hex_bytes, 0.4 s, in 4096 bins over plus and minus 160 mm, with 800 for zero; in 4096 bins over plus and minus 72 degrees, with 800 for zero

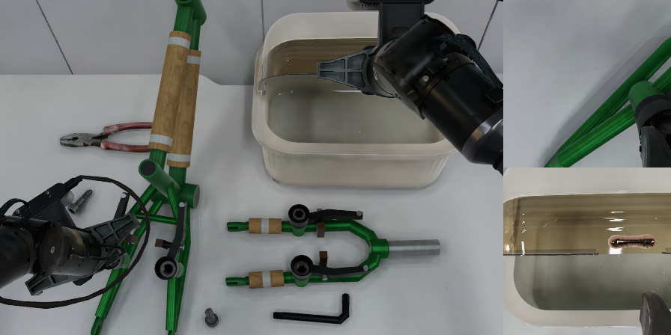R 133 533 478, 2 76 64, 100 1 -5, 12. L -255 740 326, 6 94 34, 84 -23 49, 20. Camera 852, -5 84 54, 100 5 0

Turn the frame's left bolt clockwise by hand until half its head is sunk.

800800800800800800E117FF801810803807CFDD23
